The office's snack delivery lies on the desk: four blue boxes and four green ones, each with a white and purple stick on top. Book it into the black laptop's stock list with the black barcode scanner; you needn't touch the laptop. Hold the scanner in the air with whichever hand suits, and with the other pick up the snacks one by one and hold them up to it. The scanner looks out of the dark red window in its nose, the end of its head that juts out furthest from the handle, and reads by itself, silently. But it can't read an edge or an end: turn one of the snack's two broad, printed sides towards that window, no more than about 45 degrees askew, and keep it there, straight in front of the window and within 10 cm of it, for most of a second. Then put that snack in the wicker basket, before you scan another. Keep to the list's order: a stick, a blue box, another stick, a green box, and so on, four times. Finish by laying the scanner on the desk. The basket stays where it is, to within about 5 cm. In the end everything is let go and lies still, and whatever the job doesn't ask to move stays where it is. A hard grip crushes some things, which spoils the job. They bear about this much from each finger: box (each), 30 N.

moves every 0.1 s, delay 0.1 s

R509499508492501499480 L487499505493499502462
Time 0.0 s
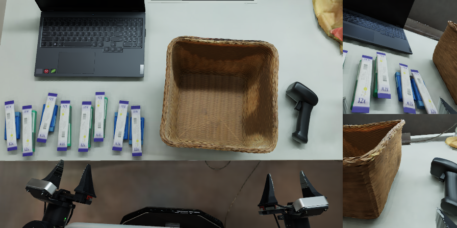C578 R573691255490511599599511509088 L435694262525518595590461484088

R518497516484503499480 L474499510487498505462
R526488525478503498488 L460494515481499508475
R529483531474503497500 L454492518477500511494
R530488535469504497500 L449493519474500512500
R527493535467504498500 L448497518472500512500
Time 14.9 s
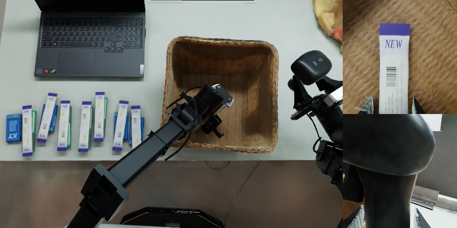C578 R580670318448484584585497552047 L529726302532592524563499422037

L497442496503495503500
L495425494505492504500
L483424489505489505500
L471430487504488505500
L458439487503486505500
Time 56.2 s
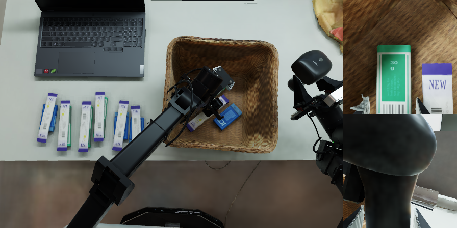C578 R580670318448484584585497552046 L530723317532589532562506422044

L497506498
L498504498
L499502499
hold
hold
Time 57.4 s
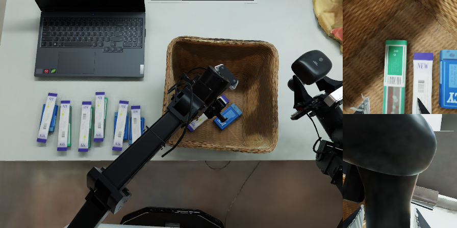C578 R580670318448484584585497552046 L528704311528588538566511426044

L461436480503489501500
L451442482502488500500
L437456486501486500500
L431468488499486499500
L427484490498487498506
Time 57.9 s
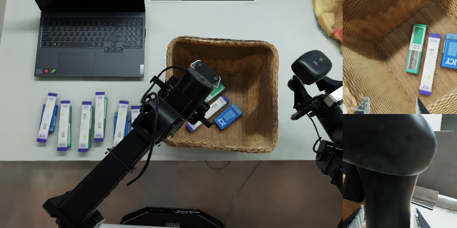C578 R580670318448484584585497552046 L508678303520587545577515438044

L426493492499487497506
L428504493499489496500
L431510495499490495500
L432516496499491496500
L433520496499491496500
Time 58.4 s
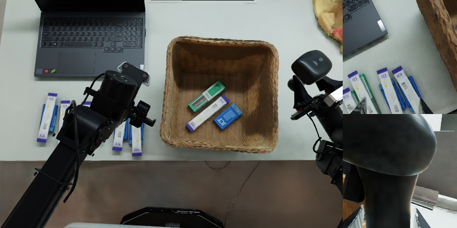C578 R580670318448484584585497552046 L470679301512589544589510456049

L435523496499492496500
L435526496500492496500
L437528497500493497500
L437530498500493497500
L438532498500494497500
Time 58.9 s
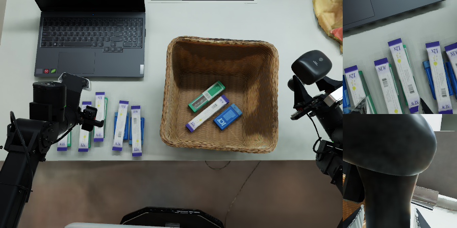C578 R580670318448484584585497552046 L436693299508591541596504472049

L438533498500494497500
L444534499500495498500
L448536500500495498500
L465533500500497498500
L479528502
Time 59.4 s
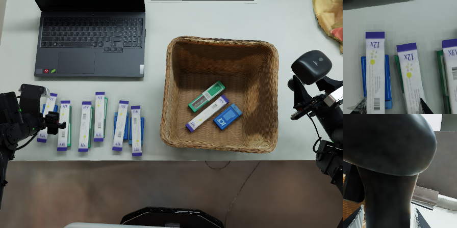C578 R580670318448484584585497552046 L407710298505592539599500486049

L494515503
L500505504
L501499503
L502499502
L502499502
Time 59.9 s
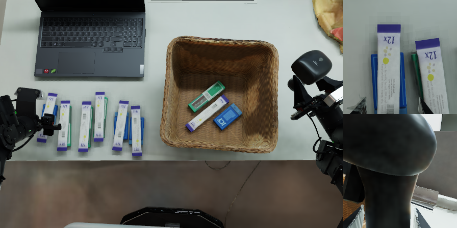C578 R580670318448484584585497552046 L404715298506592539599500486049

L502500502
hold
hold
hold
hold
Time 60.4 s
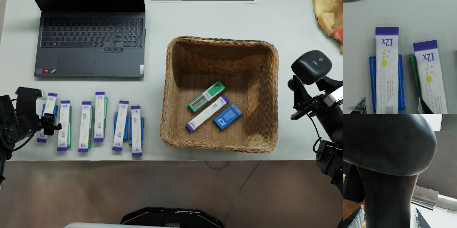C578 R580670318448484584585497552046 L404715299507591540599499485049

L496512503500499500490
L493523507500499500490
L494526506500500500494
L497520504
L499509502
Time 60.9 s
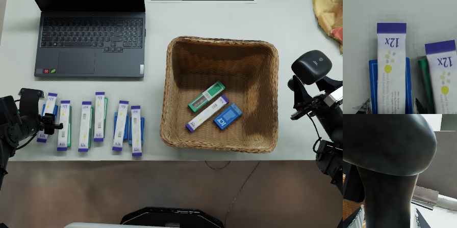C578 R580670318448484584585497552046 L403723300507592539599499486040

L500503501
hold
hold
hold
L500501500499500500480
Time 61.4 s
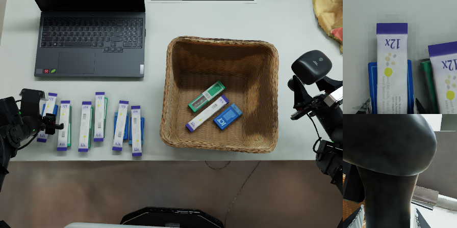C578 R580670318448484584585497552046 L402724300507591541599499485040

L500501500499500500480
L500502499499499500487
L500502498499499500493
L499502498499499500493
L499502498499499501493
L500501498
L499501498
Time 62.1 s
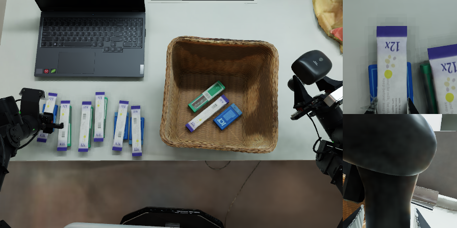C578 R580670318448484584585497552046 L402724301507591541599499485027

L499501497
L500501498
L500501498
L500501498
L500501498
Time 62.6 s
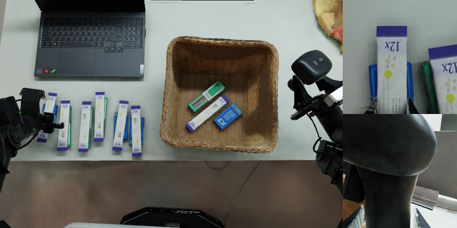C578 R580670318448484584585497552046 L402724301506591541599500486027

L500501498
L500501498
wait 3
L504483498500501499490
L508466499501502498490
L524447503507505496490
L537434511514507494490
L555435513517508491490
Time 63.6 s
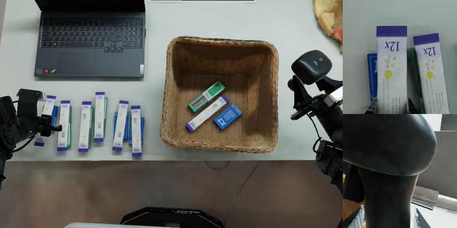C578 R580670318448484584585497552046 L406714297508592539599498484027

L562442513517508491490
L568449513516508490490
L569452512516508490490
L571454512517508490490
L571452513518507490490
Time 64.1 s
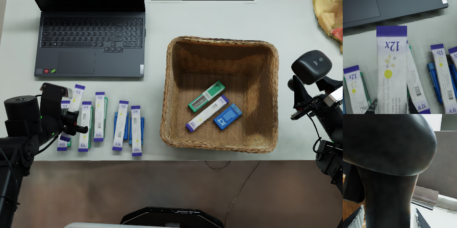C578 R580670318448484584585497552046 L436693297524582551595490471027

L570453513518507490490
L570452513518506489490
L571451513518507489490
L572450513519506488490
L573452512519507488490
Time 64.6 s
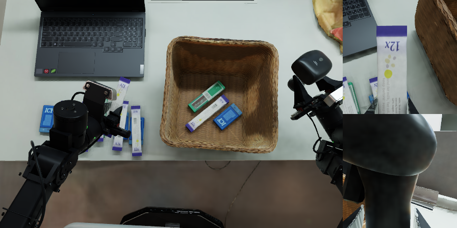C578 R580670318448484584585497552046 L468679297539569560590486458027

L574453511518507488490
L574452511518507487490
L575452510519507487490
L575454509519507486490
L576454508519508486490
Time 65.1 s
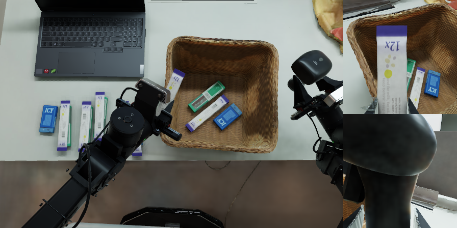C578 R580670318448484584585497552046 L502668298554552566582485445027

L575453507519508486490
L576453506519508486490
L576454504519508485490
L575455504519509485490
L569456502518508486490
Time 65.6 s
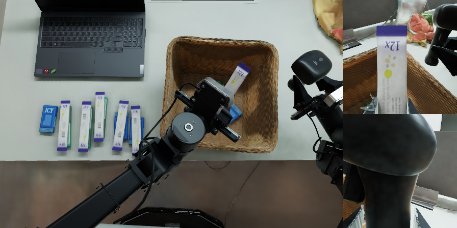C578 R580670318448484584585497552046 L537658299568531567573487433027

L563456502518508487490
L548460500515506488490
L536465499512505490490
L519469498509503491490
L507472498507502493490
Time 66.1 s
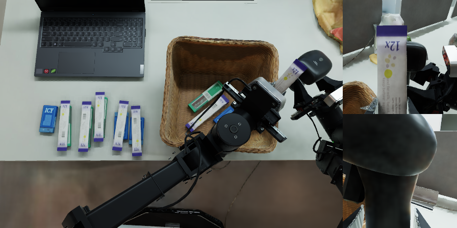C578 R580670318448484584585497552046 L561652299575515564565491425027

L502474499506502493490
L502475498506502493490
L502476498506502493490
L502476498505502494490
L501481498504502495490
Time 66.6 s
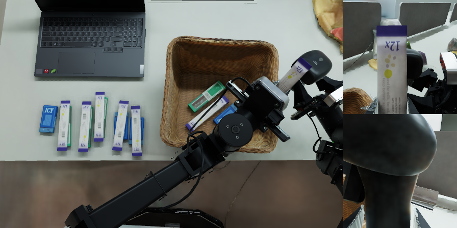C578 R580670318448484584585497552046 L562649299576511564565491425027

L501488497503501497490
L501495498
L500498499
L500498500
hold
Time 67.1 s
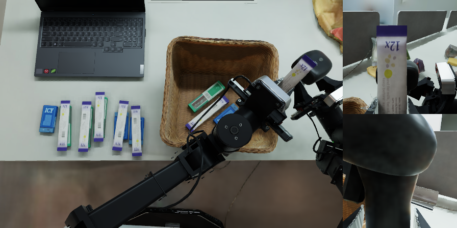C578 R580670318448484584585497552046 L562645299577506564564491424027

L489511500496501505490
L480523500492501510490
L469539499486502517490
L461548502483501521490
L461556502481502524490
L463561501480503525490
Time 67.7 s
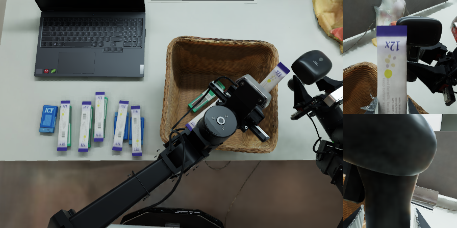C578 R580670318448484584585497552046 L550659299574533559564493424027

L467564500480503526490
L469562501480503525490
L473568502480503526490
L475573500479503526490
L478574498481502524490
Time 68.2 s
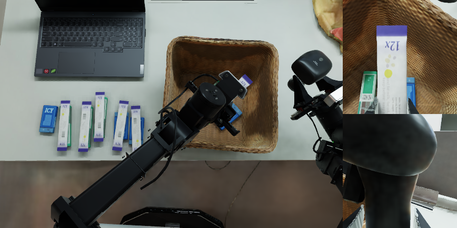C578 R580670318448484584585497552046 L536687302555572542564496423027

L481574496483502522490
L487565497488502516490
L491557497492501512490
L495539498496500506490
L497529499498500504490
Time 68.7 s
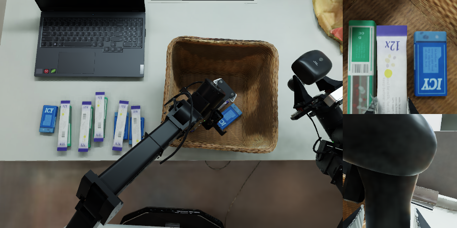C578 R580670318448484584585497552046 L530716302534590526563498422027

L498515500499500502514
L498508500499500501512
L498505499499499501508
L497505499
L497505499
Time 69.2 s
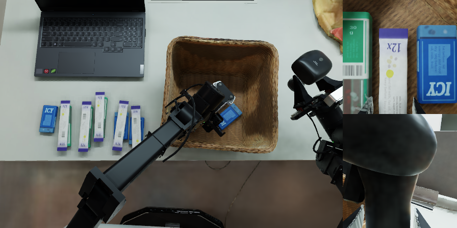C578 R580670318448484584585497552046 L530721302534591525563499422038

L497505498
L497505498
L497504499
L498503499
hold
hold
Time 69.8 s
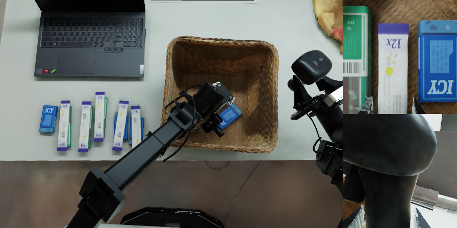C578 R580670318448484584585497552046 L529722302532591525563499422038

hold
L499483499501500501500
L499465497501499501500
L495443495502496502500
L491429490503494503500
L479425488504491503500
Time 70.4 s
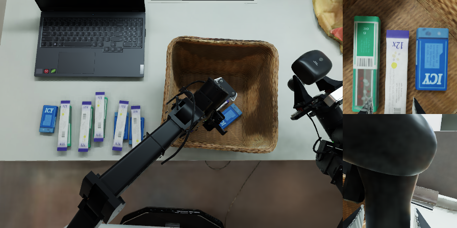C578 R580670318448484584585497552046 L528709302529592527565501424038

L470429486503489503500
L456440488503487503500
L446448488502486502500
L435461492502485500500
L430472494503485499500
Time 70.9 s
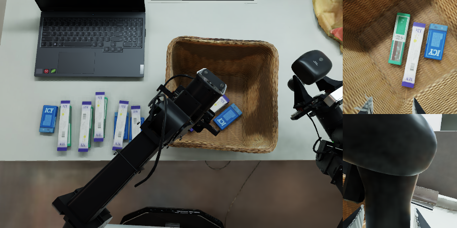C578 R580670318448484584585497552046 L512680297521591536577507437038

L428488497503486498529
L429496499504487497529
L431507500503488497518
L433512499503489496500
L435517500503490496500
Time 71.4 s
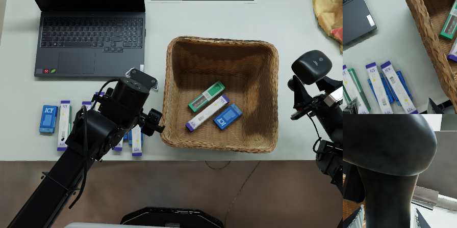C578 R580670318448484584585497552046 L475678296513590541590507457066

L436519500503491497500
L437522501503491497500
L438525501503492497500
L438527501503492497500
L438527501503493497500
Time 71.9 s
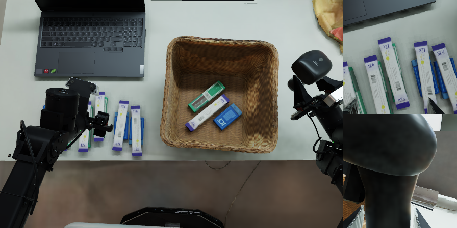C578 R580670318448484584585497552046 L442691296508590543597503476066

L439529502503493498500
L440530502503493498500
L445532502503494498500
L449534503503495498500
L466530504502498499500
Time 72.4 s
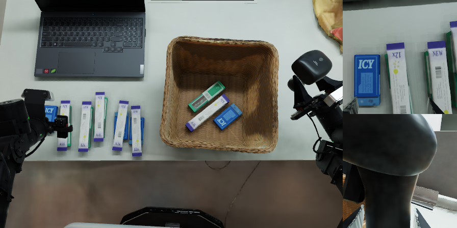C578 R580670318448484584585497552046 L412707295504589545600500492066

L480525505503500499500
L493513505503501499500
L500503504502502499500
L501498504
L502498503
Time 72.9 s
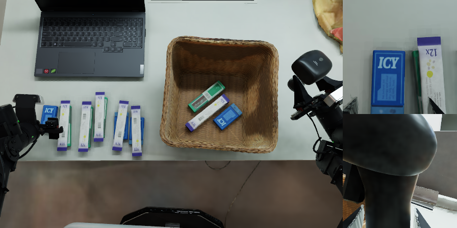C578 R580670318448484584585497552046 L404715296503589546600499495066

L502498503
L502498503
L501499502
hold
hold
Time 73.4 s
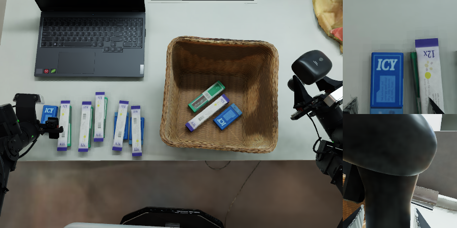C578 R580670318448484584585497552046 L404715296504589546600499494066

hold
hold
L496508506500500500489
L492517511500501500489
L492525509500501500493
L495526506
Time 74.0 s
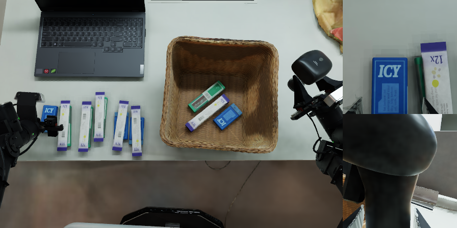C578 R580670318448484584585497552046 L403719299505589546600498493057

L498521503
L500515501
L500507500501500501480
L500503500501500500480
L500501499500500500488
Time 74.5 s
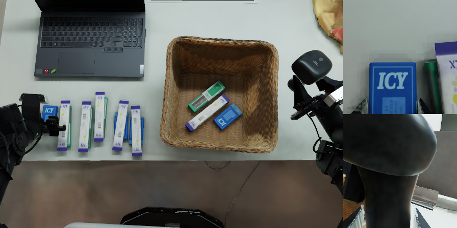C578 R580670318448484584585497552046 L402727300505588547600499492046

L500501499500500500494
L500501499500500500494
L500501499500500500494
L500501499500500500504
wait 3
L501483499500501500490
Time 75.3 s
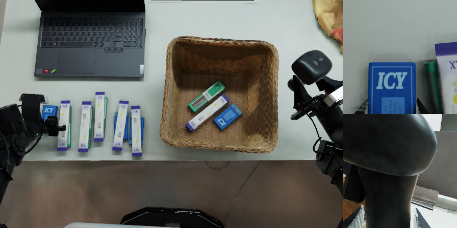C578 R580670318448484584585497552046 L402727300505588547600499492043

L501464498501501499490
L513444500507504497490
L526435501511507494490
L547442501513509492490
L560449502513510491490
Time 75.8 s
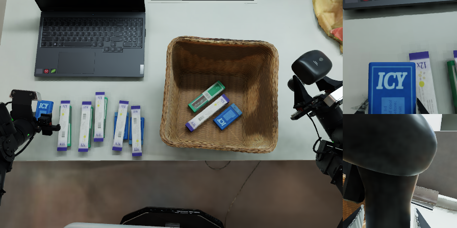C578 R580670318448484584585497552046 L407707299510583554599496487043

L568458502513509491490
L569462503513508491490
L570465504514507491490
L569465506514507491490
L568467506514506492490
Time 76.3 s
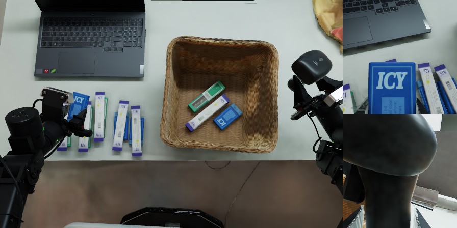C578 R580670318448484584585497552046 L441689299531569566594488468043

L569467506514505492490
L568468506514504492490
L569467506514505491490
L569468507513505491490
L570466507514505491490
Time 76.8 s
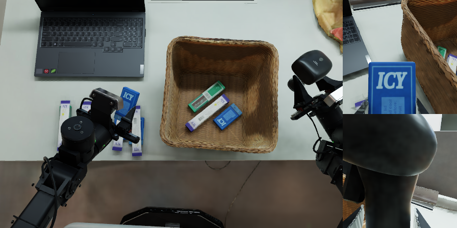C578 R580670318448484584585497552046 L476678298548551571587485453043

L570465507514504491490
L570465506514505491490
L570465506514505491490
L569464506513505491490
L569464506513505491490
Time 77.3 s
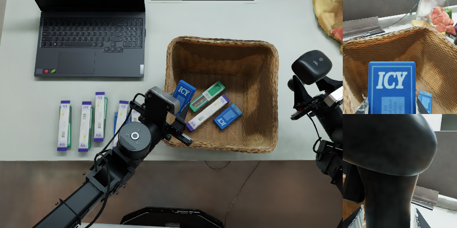C578 R580670318448484584585497552046 L510666298561533572579485440043

L569463505513506491490
L569464504513506491490
L569464503513506491490
L565465503513506491490
L560467502512505492490
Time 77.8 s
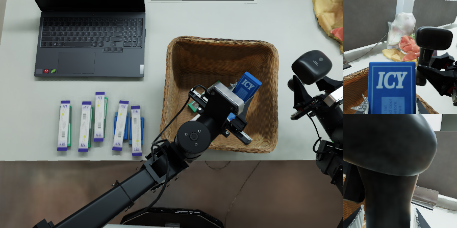C578 R580670318448484584585497552046 L544654298573512568569488428043

L545472502510504494490
L532478501507503495490
L515484500504501496490
L505490500502500498490
L500491500
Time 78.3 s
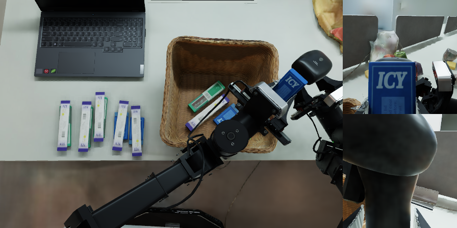C578 R580670318448484584585497552046 L562647297577501563563491423043

L499491500
L499493500
L499493500
L499493500
L499495500
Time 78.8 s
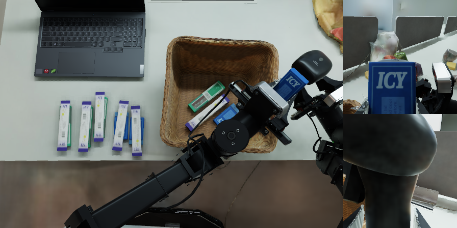C578 R580670318448484584585497552046 L562646297577501563563491423043

L499496500
L499497500
L500498500
L500498500
hold
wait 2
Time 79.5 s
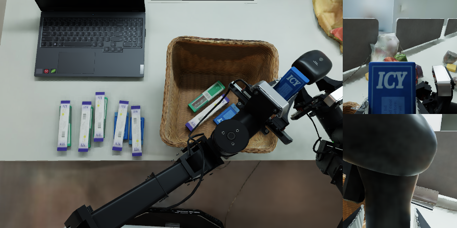C578 R580670318448484584585497552046 L562645298577500564563491423043

L495513500495501505490
L490525500491502509490
L484544499484504516490
L481554499479505520490
L481561499476505522490
L483563499476505523490
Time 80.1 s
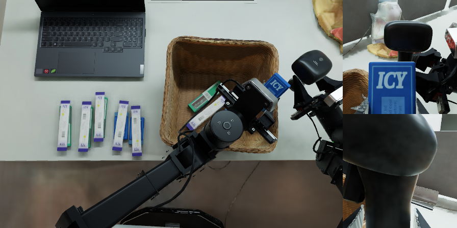C578 R580670318448484584585497552046 L556660299576527559563490423043

L485563499476505523490
L486570499475506524490
L486574497475505524490
L485574496477505523490
L486574494479505521490
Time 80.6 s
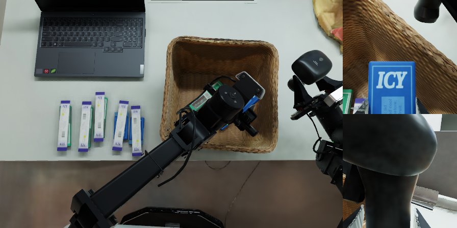C578 R580670318448484584585497552046 L550688301562568539563487423043

L488573492481505519490
L491564491486504514490
L493555490490503510490
L498538493494502505490
L499528496496501502490
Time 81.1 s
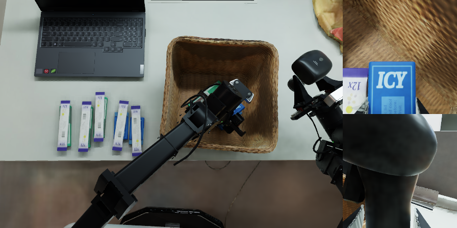C578 R580670318448484584585497552046 L545716300545586522563486424043

L500516496498501501514
L500508496498501500513
L500505497498501500509
L499505496
L498505496
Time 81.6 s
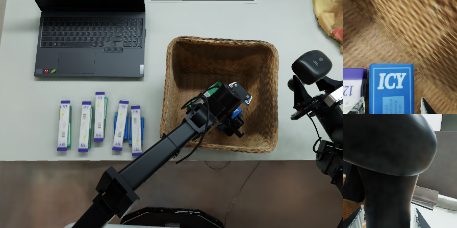C578 R580670318448484584585497552046 L545720300545587521563486423054

L498505496
L498504496
L499503497
L499502498
hold
